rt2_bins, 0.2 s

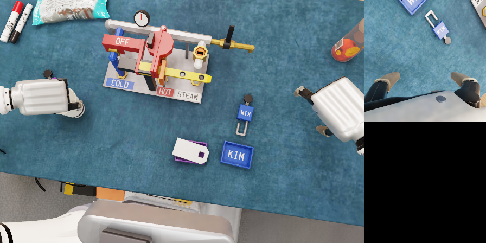R 322 -304 190, 15 14 -98, 71 67 21, 82, tips -3 49 127, -2 148 134, -9 86 77, -27 85 72, -46 91 69. L 283 299 76, 24 4 -97, 19 -98 1, 69, tips -2 54 136, -1 141 144, 10 86 85, 28 87 81, 46 93 78. Camera 127 -52 755, 22 4 -97, 15 -99 -1

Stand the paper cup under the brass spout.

0 128 128 128 128 128 128 42 128 128 128 128 128 128 128 128 128 128 128 128 128 128 128 128 125 148 128 128 127 192 128 128 128 128 128 128 128 128 128 128 128 128 128 128 128
